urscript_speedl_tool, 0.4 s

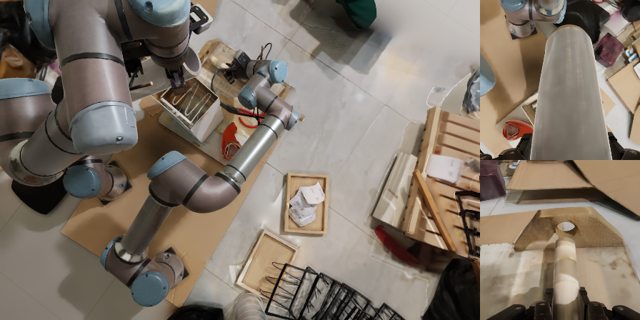R -53 1146 485, -62 71 33, 56 10 82, 30. L -153 622 264, -17 98 9, -26 -13 96, 79. Camera 1204, 0 100 8, 100 0 0

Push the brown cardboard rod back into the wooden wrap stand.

speedl(in_tool([0.009, 0.000, 0.005, -0.01, 0.00, 0.00]), a=5) # right
rq_move(255) # right
speedl(in_tool([0.000, 0.000, 0.000, 0.00, 0.00, 0.00]), a=5) # left
rq_move(144) # left
